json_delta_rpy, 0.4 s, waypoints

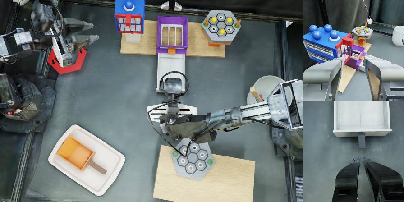R 37 -25 31, 56 4 -83, 7 -100 0, 1. L 151 214 270, 49 -83 -27, -86 -51 0, 29. Camera -225 24 916, 29 2 -96, 10 -99 1

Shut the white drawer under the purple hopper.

{"right": {"position": {"x": 4.4, "y": -1.4, "z": -3.0}, "rotation": {"roll": -0.2, "pitch": -0.7, "yaw": -0.2}, "grip": 0.00}, "left": {"position": {"x": 0.1, "y": 0.0, "z": 0.2}, "grip": 0.46}}
